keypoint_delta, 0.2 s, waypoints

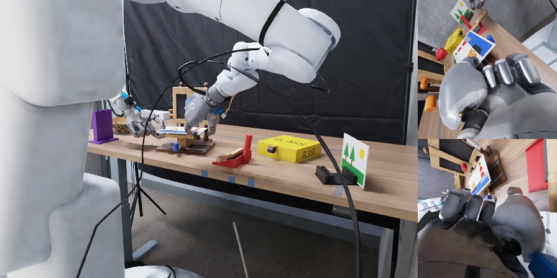R -20 225 1042, 20 64 74, 97 0 -26, 37, tips -49 -142 236, -45 -186 236, -20 -146 137, 1 -147 132, 19 -153 122. L -169 255 1224, 89 3 -46, -6 100 -6, 0, tips -28 164 225, -28 171 226, -8 146 136, 12 148 131, 31 154 121. Camera 336, 0 23 97, 100 -1 0

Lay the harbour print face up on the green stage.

R500501500495499501503499499t500500500i500500500r500500500 L505500508500495500500504499i500500500m500500500r500500500
